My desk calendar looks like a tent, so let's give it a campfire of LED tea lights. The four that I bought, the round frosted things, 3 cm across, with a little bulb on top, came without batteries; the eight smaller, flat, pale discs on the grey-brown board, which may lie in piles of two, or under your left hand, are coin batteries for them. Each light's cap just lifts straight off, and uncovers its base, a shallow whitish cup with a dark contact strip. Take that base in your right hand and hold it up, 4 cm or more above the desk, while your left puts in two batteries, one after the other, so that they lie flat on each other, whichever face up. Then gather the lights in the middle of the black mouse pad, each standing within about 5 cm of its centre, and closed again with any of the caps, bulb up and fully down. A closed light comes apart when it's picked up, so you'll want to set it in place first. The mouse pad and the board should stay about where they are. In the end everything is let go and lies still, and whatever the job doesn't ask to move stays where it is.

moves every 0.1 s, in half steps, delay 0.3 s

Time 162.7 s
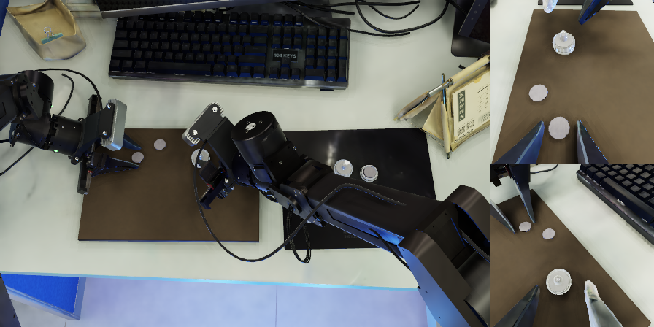C567 R474705341437562547560502580044 L443712342579561498499498400032

R487498500
R494496500
R496496499
R497496499
hold
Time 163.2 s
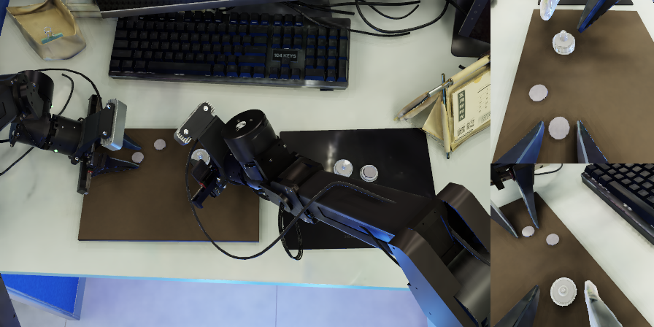C567 R471705341436562546559502580044 L443712342579561498499498400032

hold
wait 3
R498512501
R497528503
R499534503
R500530500
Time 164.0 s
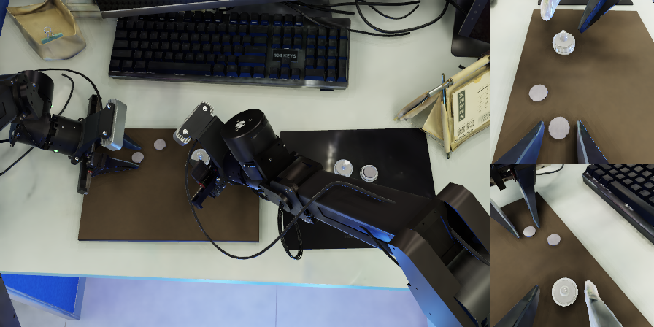C567 R471705341436562545559502581044 L443712342579561498499498400032

R499520503
R499516503
R501508502502498499476
R500504500502498499476
R503502501502500499486
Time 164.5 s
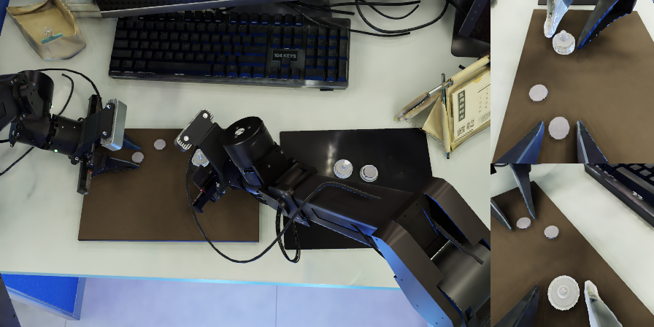C567 R470711341436562545559502581044 L443712342579561498499498400032

R503502501500500500492
R503502501500500500492
R503502501500500500492
R500498500
R500492500
R501480502
R500468500
R518462498499504498490
R539466495497508497490
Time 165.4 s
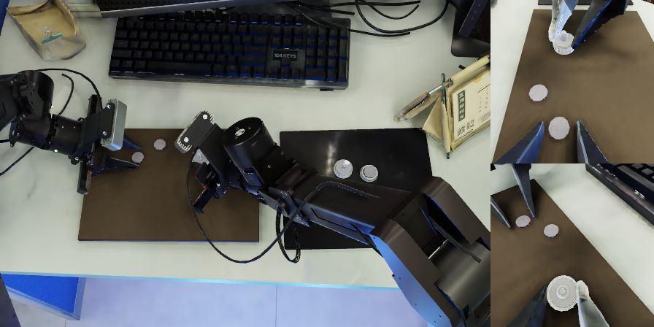C567 R470711341436563544558502581029 L443712342579561498499498400032

R563482493494512494490
R576492493493514492490
R575496491492514494490
R573496492492514494490
R575496490492514494490
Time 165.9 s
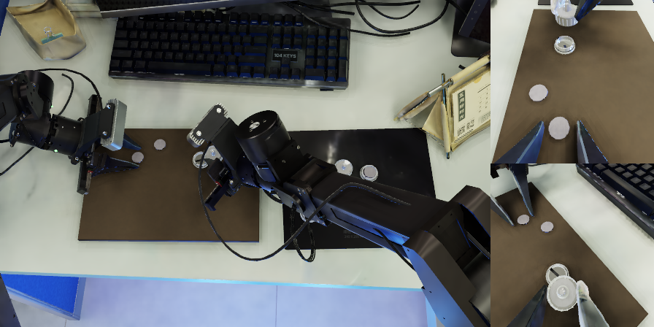C567 R480705339440566546562502578029 L443712342579561498499498400032

R573496490494514494490
R575498490491514492490
R579498490491514492490
R576500489491514492490
R574500488493514492490
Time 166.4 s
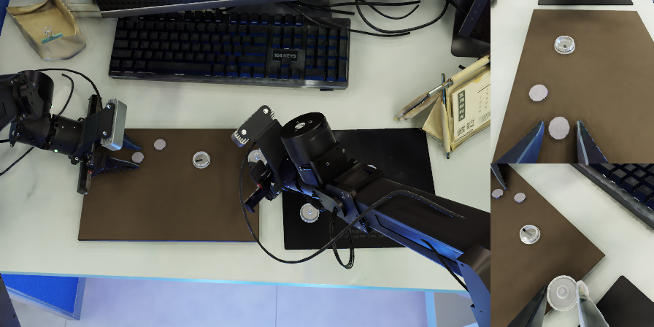C567 R497705337448571548570503571029 L443712342579561498499498400032

R576500487493512492490
R575500490493512492490
R574502488491512492490
R575502485491512492490
R573502486491512492490
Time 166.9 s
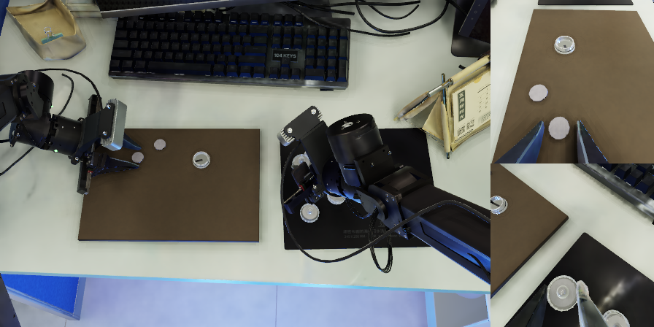C567 R516704335457576549578503563029 L443712342579561498499498400032

R569504485491510492490
R563506485491508492490
R554506486492506494490
R542506488492506496490
R528504490495504497490
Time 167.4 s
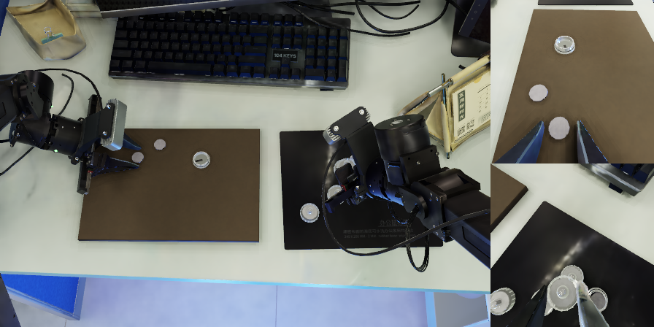C567 R533704333467581548584502554029 L443712342579561498499498400032

R520508491495502497490
R516512492496502499490
R516514492496504499490
R513514494
R511512496497502499490
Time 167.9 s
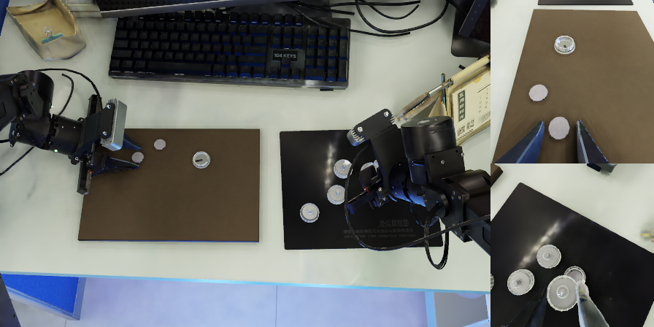C567 R540706331470583547586502551029 L443712342579561498499498400032

R512512498
R512512498497502497490
R508510497
R505506496
R506504498
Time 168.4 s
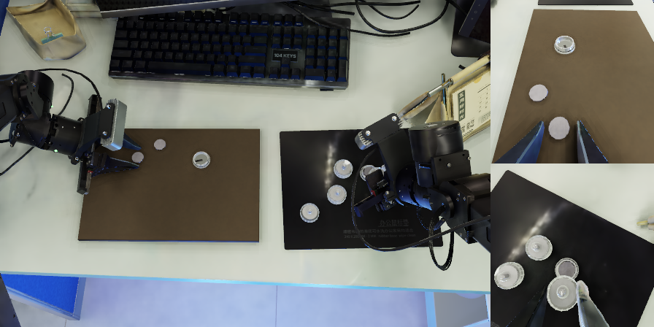C567 R543708331472584546587502549029 L443712342579561498499498400032

R504504499
R504504499
R502504499
hold
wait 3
R490500514
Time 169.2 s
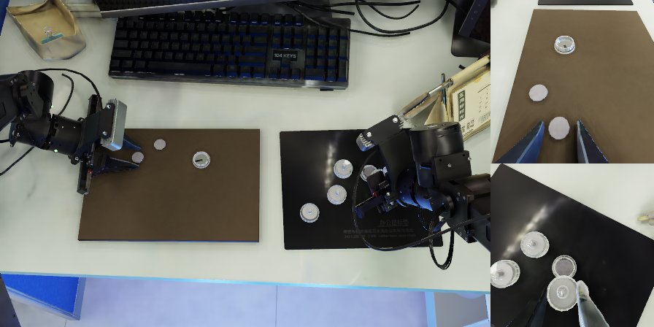C567 R544709330473585545587502549029 L443712342579561498499498400032

R480500528
R477504533
R482508529
R491514518
R496514508
R500510500
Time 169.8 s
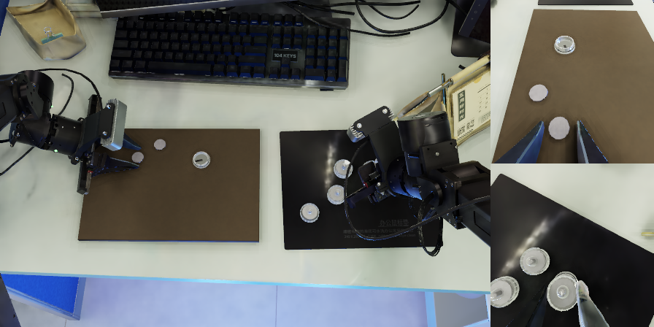C567 R540711335473585545587501550029 L443712342579561498499498400032

R501504497
R503502495
R504500494
R506500492506502504490
R505500490509502508490
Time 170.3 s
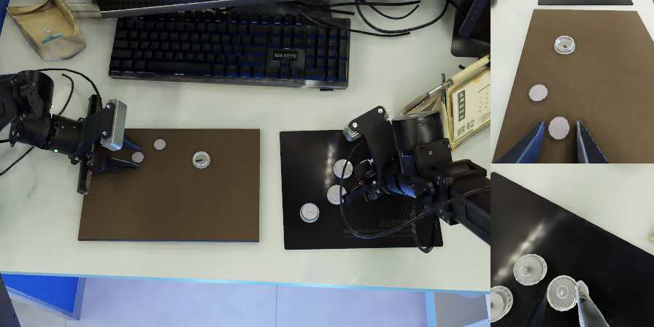C567 R540713336473585545587501549029 L443712342579561498499498400032

R503500490514502510490
R502498493516500511490
R503498495511500509490
R503500495506500506490
R503502495508500506490
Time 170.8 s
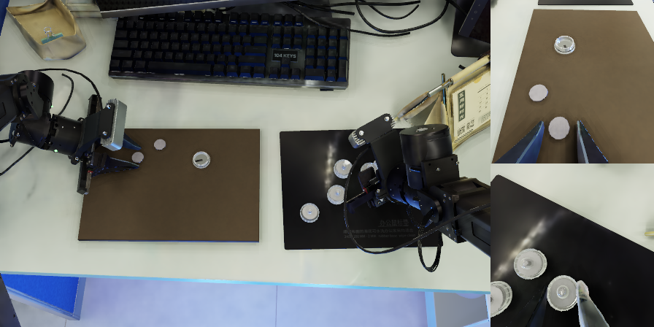C567 R541713335469579553587501549029 L443712342579561498499498400032

R503502495511500507490
R501504496519500513490
R500504494527500516490
R499502496519500513490
R500500500506500506490
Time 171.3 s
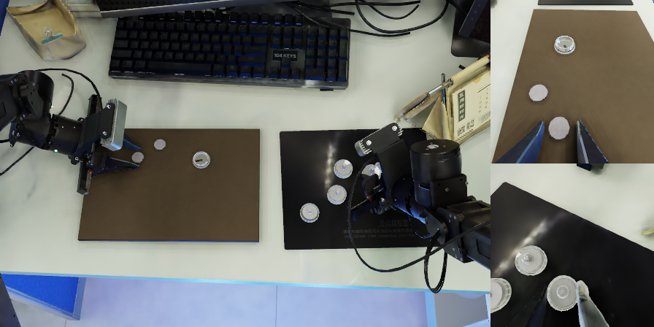C567 R542713334465571561587501549029 L443712342579561498499498400032

hold
hold
hold
R499500498498500501514
R499500498498502501514
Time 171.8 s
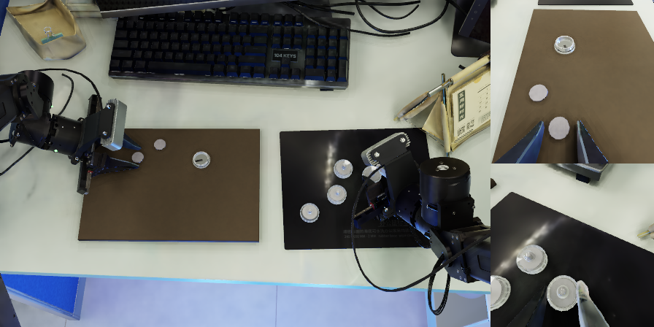C567 R542714333462564567587501549029 L443712342579561498499498400032

R499500498500502500510
hold
hold
hold
hold
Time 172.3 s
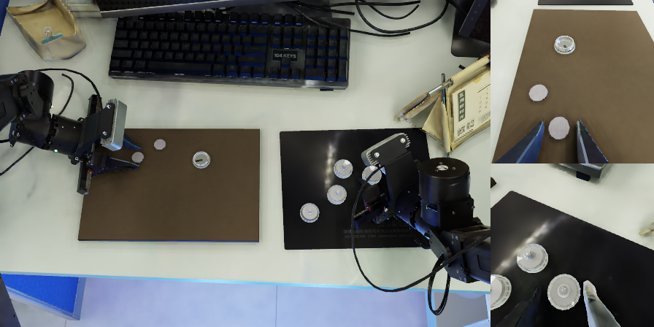C567 R542714333462565566587501549042 L443712342579561498499498400032

hold
hold
hold
hold
R500486500
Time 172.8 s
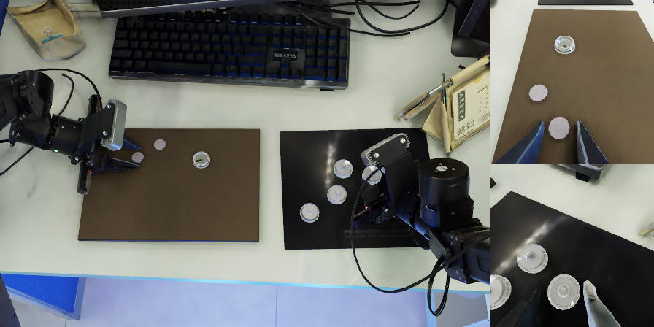C567 R542714333462564567587501549042 L443712342579561498499498400032

R500472500
R500464500
R499464498
R475480500496492499500
R449498500496484501500
R433506502496478501500
R425506504498474501500
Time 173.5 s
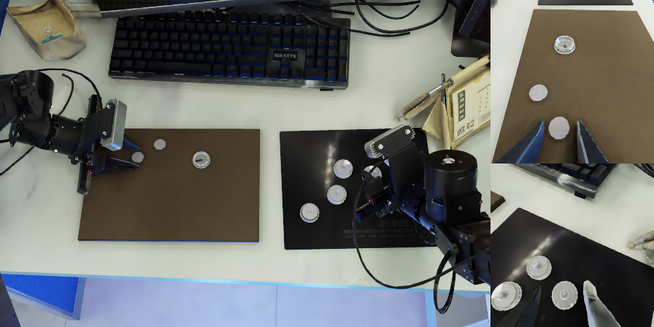C567 R540705334461563567587500550042 L443712342579561498499498400032

R422502505498472501500
R448504501498482501500
R448504501498482501500
R436506505498478501500
R422502505500472500500
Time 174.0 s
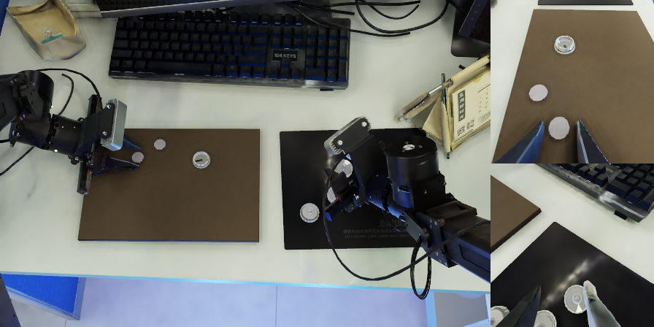C567 R524706335450563559577502564042 L443712342579561498499498400032

R449504498498480501500
R449504498498480501500
R437506502497478499500
R420504502500472500500
R449506498500480500500
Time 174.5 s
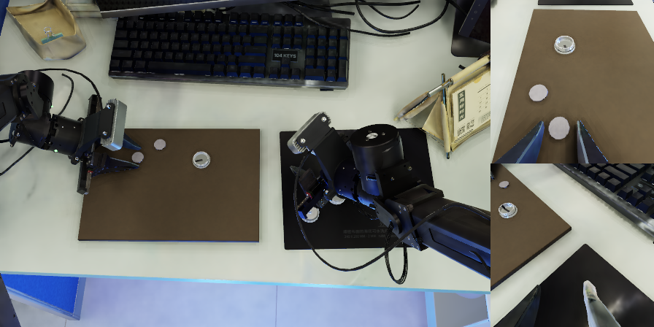C567 R511706337441563551567502574042 L443712342579561498499498400032

R451506500497480499500
R438504504497478499500
R422504501498472501500
R447506495498480501500
R450508496497480499500
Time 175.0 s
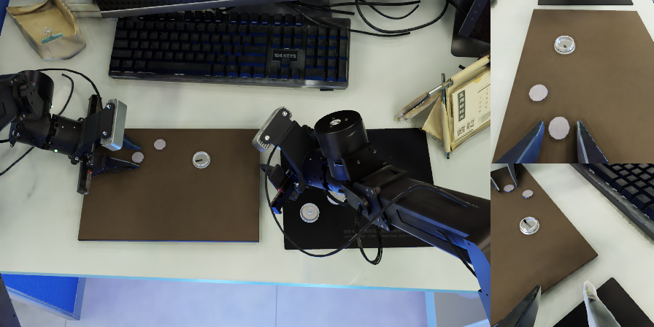C567 R495706340433562542554501584042 L443712342579561498499498400032

R444506502497480499500
R441506499498478501500
R452506495498480501500
R469506496497486499500
R475508496497488499500
